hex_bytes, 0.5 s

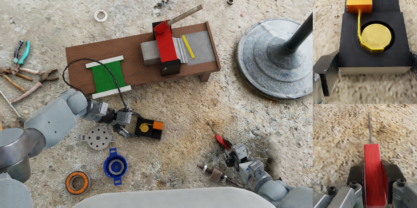R 246 1181 215, -42 58 70, 86 0 51, 18. L -60 1181 267, 75 65 -12, -18 2 -98, 70. Camera 1197, 0 96 29, 100 0 0

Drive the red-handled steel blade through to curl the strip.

A3168689AB2880B5CBFFF800800800800800800B72
